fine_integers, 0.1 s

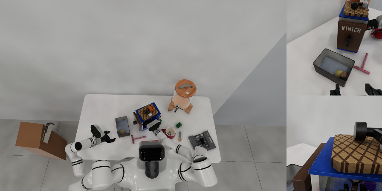R 453 19 98, 79 45 -42, 50 -87 1, 28. L 285 268 160, 42 -49 -77, -76 -66 0, 62. Camera -93 44 1396, 50 -1 -87, -3 -100 0
45308,1851,9785,-23521,-6354,-15121,2825,28542,26792,15999,24667,-11240,8945,6200

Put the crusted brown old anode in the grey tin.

45321,1873,9807,-23495,-6376,-15129,2334,28543,26791,15999,24666,-11232,8956,6200
